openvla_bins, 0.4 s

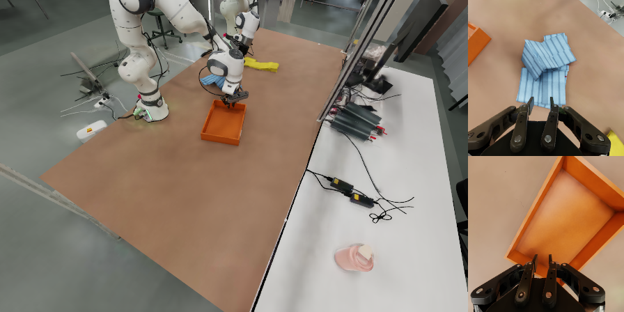R -21 -316 1170, -9 46 88, -90 33 -27, 29. L 17 -678 1426, -34 63 70, -36 -77 53, 40. Camera 877, 5 -58 -81

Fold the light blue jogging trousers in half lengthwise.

99 82 152 160 84 38 86 128 128 128 128 128 128 116
